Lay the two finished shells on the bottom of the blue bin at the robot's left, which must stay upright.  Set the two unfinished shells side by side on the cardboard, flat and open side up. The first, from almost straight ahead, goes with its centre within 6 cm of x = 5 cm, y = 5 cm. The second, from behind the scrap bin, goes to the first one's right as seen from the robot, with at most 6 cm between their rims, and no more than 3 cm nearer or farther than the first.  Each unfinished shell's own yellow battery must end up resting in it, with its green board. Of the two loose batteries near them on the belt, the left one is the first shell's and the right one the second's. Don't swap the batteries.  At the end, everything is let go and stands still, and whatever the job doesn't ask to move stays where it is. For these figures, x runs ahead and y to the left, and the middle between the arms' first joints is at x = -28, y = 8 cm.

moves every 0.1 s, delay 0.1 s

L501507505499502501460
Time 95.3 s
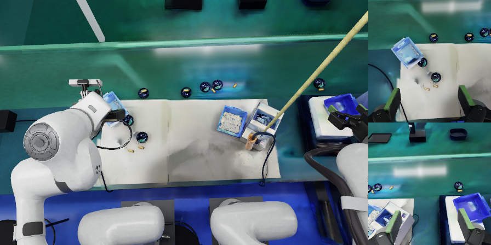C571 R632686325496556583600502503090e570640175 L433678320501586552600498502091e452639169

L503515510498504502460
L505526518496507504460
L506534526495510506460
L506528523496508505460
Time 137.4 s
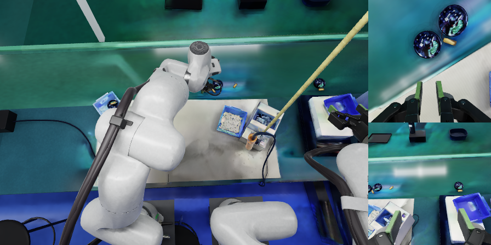C571 R632686325496556583600502503090e570640175 L517762380505600503586497449026e471637285

L534509513501502503500
L536510513501502504500
L538510514501503504500
L544510516501504504500
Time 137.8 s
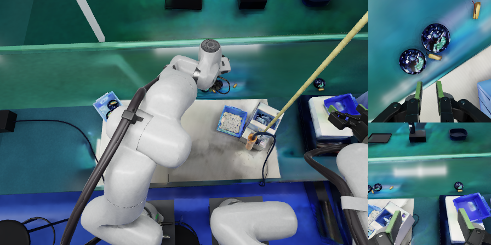C571 R632686325496556583600502503090e570640175 L529763383506600503583497445026e476643288

L536509514502502503500
L538511515502502503500
L539511515502503503500
L544511516502504504500
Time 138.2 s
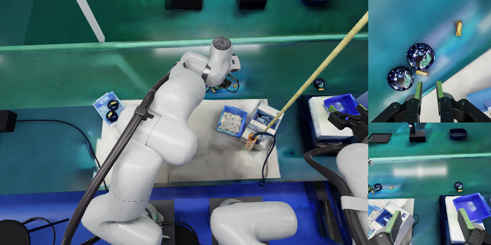C571 R632686325496556583600502503090e570640175 L540764386506600503580497441026e481650291

L548511517502504504500
L546512516502503504500
L541512516502502503500
L530512514502501503500
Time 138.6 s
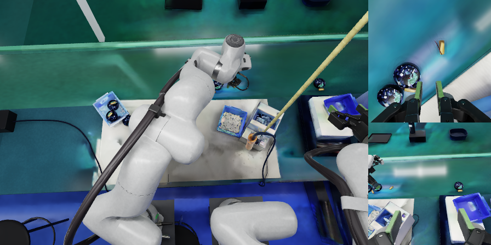C571 R632686325496556583600502503090e570640175 L551765389506600502577497437026e485657293

L524511513502501503500
L520509511503501503500
L519507510503501503500
L518507507503501504500
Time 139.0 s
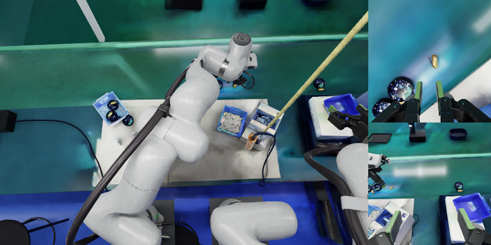C571 R632686325496556583600502503090e570640175 L557766392506600503576497435026e488665295

L517507506502501504500
L513507505502500504500
L512507505502500503500
L512507505503500503500
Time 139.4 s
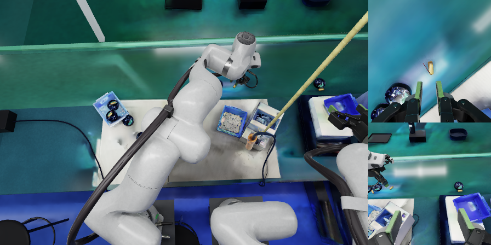C571 R632686325496556583600502503090e570640175 L561767393506600503575497434026e490669296

L512507505503500503500
L511506503502500503500
L509506502502500503500
L506506502502500503500
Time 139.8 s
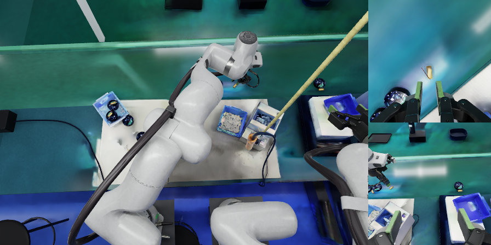C571 R632686325496556583600502503090e570640175 L563767394506600503575497434026e491673297

L505506501502500503500
L504505500502500504500
L504505500502500504500
L504504500502499503500
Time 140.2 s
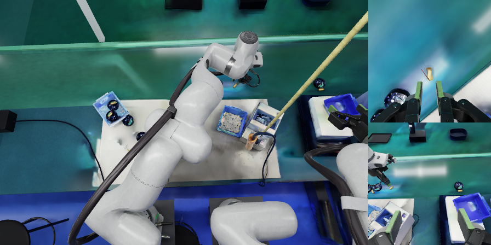C571 R632686325496556583600502503090e570640175 L563767394505600503574498433026e492674297

L503503500
L501502501
L498500501
L497499502
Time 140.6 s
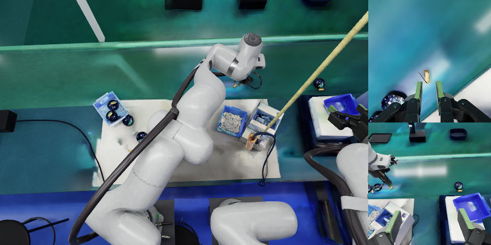C571 R632686325496556583600502503090e570640175 L565769394504600504575500434026e493676297

L497499501
L498499500
hold
hold
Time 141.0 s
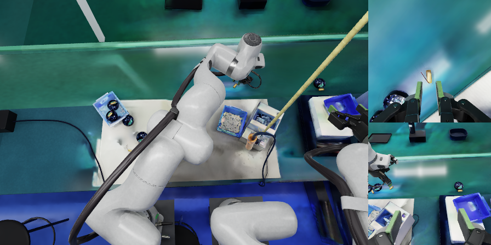C571 R632686325496556583600502503090e570640175 L564769395503600505575501434026e493677297

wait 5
L499506499
L499513498
L499519498
L499523499500499500500
L500522500
L502517502
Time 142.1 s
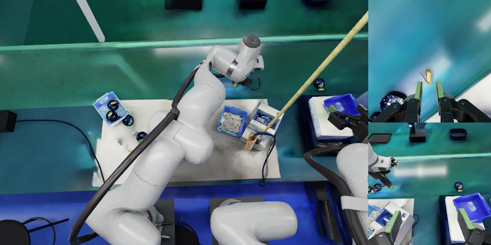C571 R632686325496556583600502503090e570640175 L563772393502600503575501434026e493678297

L504514503
L504513505502499498500
L505513505502499498500
L505513506502499497500
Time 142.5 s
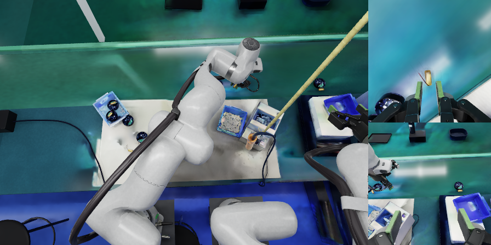C571 R632686325496556583600502503090e570640175 L563776392501600502576501435026e493679297

L505512506502500497500
L505512506502500497500
L505510506502500497500
L506508507502500497500
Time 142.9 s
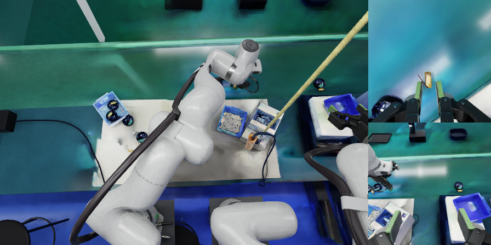C571 R632686325496556583600502503090e570640175 L562778392501600502576501435026e494680297

L506506507502500497500
L506504507502500497500
L506504507502500497500
L506504507502500497500
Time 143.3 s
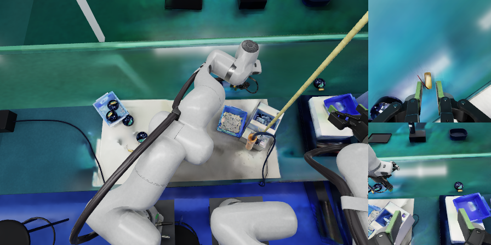C571 R632686325496556583600502503090e570640175 L562779392501600502576501435026e494681297

L505504506502500497500
L504503505
L502502503
hold
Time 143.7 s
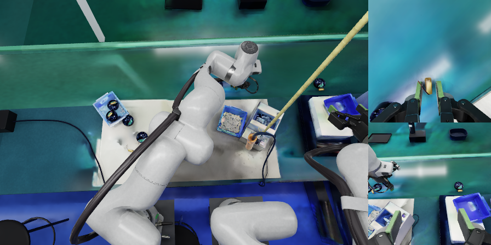C571 R632686325496556583600502503090e570640175 L564780394503600504576501435026e494681297

hold
hold
hold
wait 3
L501500499500500500474
